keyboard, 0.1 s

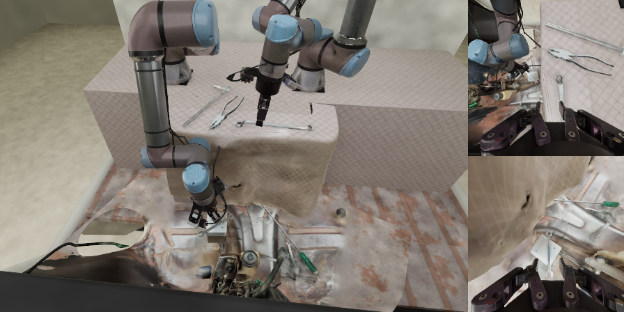R -85 910 595, 10 97 20, 56 11 -82, 49. L 89 556 742, -12 99 1, 17 1 99, 45. Camera 1113, 0 70 71, 100 0 0

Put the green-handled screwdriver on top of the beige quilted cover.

L> s1
